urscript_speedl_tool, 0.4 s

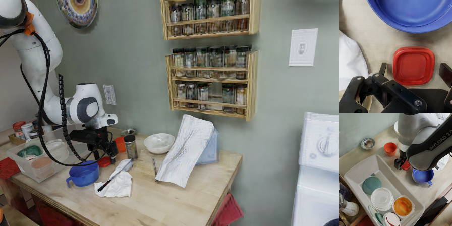R -325 507 815, 0 100 0, -89 1 46, 87. Camera 514, -3 35 93, 100 9 0

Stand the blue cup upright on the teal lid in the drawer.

speedl(in_tool([0.036, -0.016, -0.186, 0.01, 0.01, 0.25]), a=5)
rq_move(0)
